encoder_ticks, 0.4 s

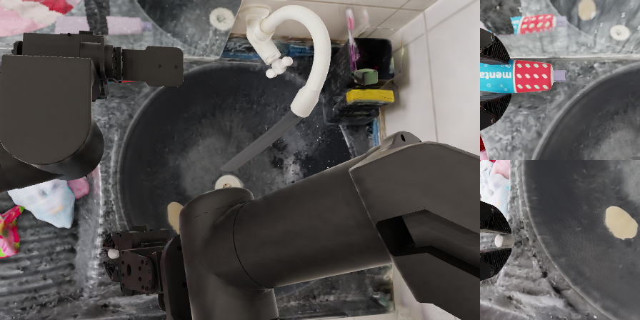R joints 52 -176 -42 -133 69 -11 15, 229 57 33, 1 39 -92, -100 -1 -2, 18. L joints -71 26 -84 -101 -19 74 -70, 525 78 36, 28 -2 -96, -96 1 -28, 35. Camera 286 -5 726, 12 -21 -97, -4 -98 20
2642,50,1574,537,2838,1927,2213,18,1244,2344,1095,894,1831,2886,1247,35

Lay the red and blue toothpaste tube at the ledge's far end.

2704,86,1543,555,2866,1871,2238,0,1267,2338,1104,909,1822,2873,1254,0
